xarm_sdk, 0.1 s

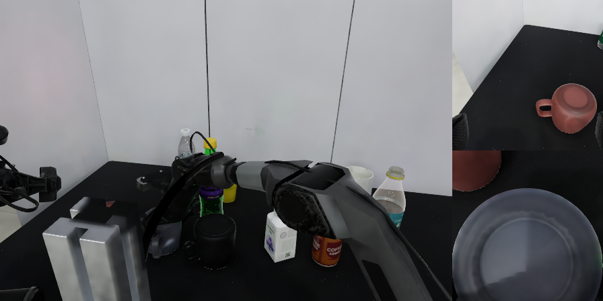R 294 176 59, 22 44 -87, 86 -51 -4, 94. L 133 352 244, 83 30 -47, 34 -94 -1, 99. Camera -242 -90 512, 89 19 -41, 21 -98 0
right.set_servo_cartesian([294.5, 175.7, 58.7, -177.5, -29.4, 58.0])
right.set_gripper_position(798)
left.set_servo_cartesian([132.5, 352.5, 243.6, -178.4, -61.7, 18.4])
left.set_gripper_position(846)

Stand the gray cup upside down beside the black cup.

right.set_servo_cartesian([292.6, 173.6, 50.6, -177.5, -28.2, 57.9])
right.set_gripper_position(850)
left.set_servo_cartesian([132.5, 352.5, 243.6, -178.4, -61.7, 18.3])
left.set_gripper_position(848)
